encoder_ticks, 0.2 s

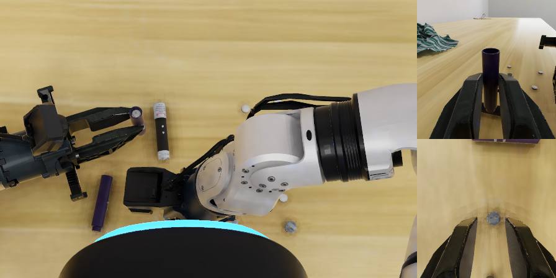R joints -67 -30 90 -18 85 52 -15, 174 29 23, 1 37 -93, 100 -8 -2, 23. L joints -11 37 -41 35 -47 -38 -62, 257 70 69, 33 -95 0, -95 -33 1, 12. Camera 0 1 842, 30 -1 -95, 1 -100 1
1287,1705,3067,1842,3010,2640,1874,23,1918,2467,1579,2447,1510,1621,1346,12

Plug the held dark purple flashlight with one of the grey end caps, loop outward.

1295,1715,3078,1858,2985,2631,1880,24,1918,2467,1579,2447,1510,1621,1346,0
